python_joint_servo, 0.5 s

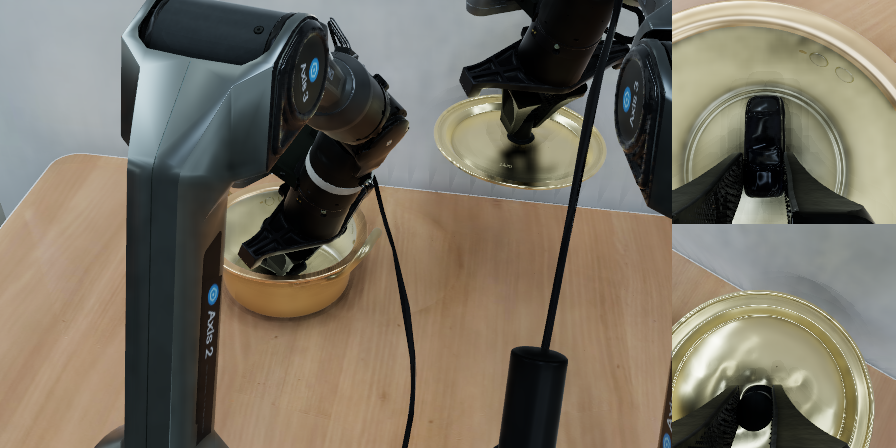R joints 6 112 -102 9 65 -24, 458 -50 173, 33 20 -92, 51 -86 0, 22. L joints -14 110 -64 33 47 -93, 373 167 29, 20 36 -91, 85 -53 -2, 28. Camera -269 -5 590, 77 15 -62, 19 -98 0
right.servo_j([0.103, 1.953, -1.788, 0.159, 1.140, -0.413])
right.gripper.move(0.022)
left.servo_j([-0.243, 1.917, -1.109, 0.576, 0.821, -1.621])
left.gripper.move(0.028)

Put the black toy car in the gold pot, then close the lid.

right.gripper.move(0.000)
left.servo_j([-0.243, 1.923, -1.106, 0.582, 0.817, -1.617])
left.gripper.move(0.046)
